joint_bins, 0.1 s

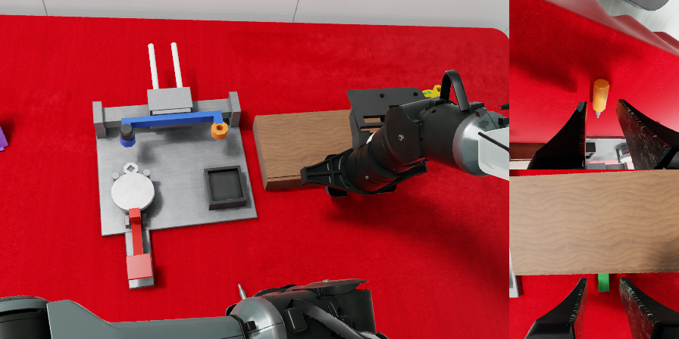R joints 12 101 -49 -4 28 9, 324 -248 40, 26 2 -97, 4 -100 -1, 40. L joints -79 130 -99 21 68 77, 146 -101 36, 25 7 -97, -26 97 0, 37. Camera 4 4 690, 46 -17 -87, -11 -99 13

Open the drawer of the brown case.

128 130 129 128 124 128 103 128 130 127 128 127 128 92
